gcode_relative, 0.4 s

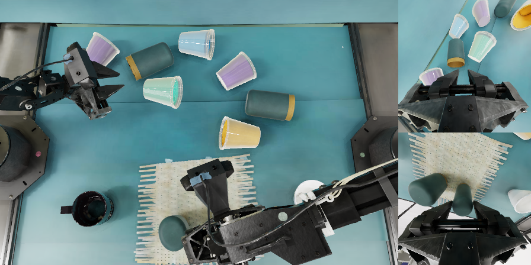R -167 -44 96, -2 1 -100, 36 -93 -2, 59. L 178 198 67, 46 -66 -60, -88 -40 -24, 24. Camera -129 4 677, 28 0 -96, 0 -100 0

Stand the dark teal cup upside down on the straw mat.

T1 G91 G1 X-0.2 Y-2.0 Z30.3 A-0.2 B-0.1 C0.3 S64.2
T2 G91 G1 X10.6 Y-11.6 Z-23.6 A0.2 B-0.2 C1.1 S24.6
